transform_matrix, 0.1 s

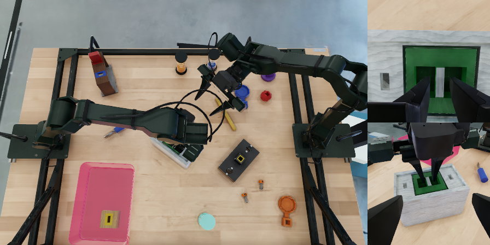R 77 -72 172, -59 70 -40, 76 65 1, 65. L -15 20 97, 13 -8 -99, -60 -80 -2, 19. Camera -226 -8 932, 31 0 -95, 0 -100 -1
right matrix: -0.265 0.760 -0.594 0.077 0.302 0.650 0.697 -0.072 0.916 0.005 -0.402 0.172; gripper: 0.065
left matrix: 0.787 -0.602 0.134 -0.015 -0.597 -0.798 -0.082 0.020 0.156 -0.015 -0.988 0.097; gripper: 0.019

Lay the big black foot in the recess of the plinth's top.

right matrix: -0.265 0.759 -0.594 0.077 0.303 0.651 0.696 -0.072 0.916 0.004 -0.402 0.172; gripper: 0.066
left matrix: 0.788 -0.601 0.135 -0.017 -0.595 -0.799 -0.084 0.022 0.158 -0.014 -0.987 0.110; gripper: 0.055
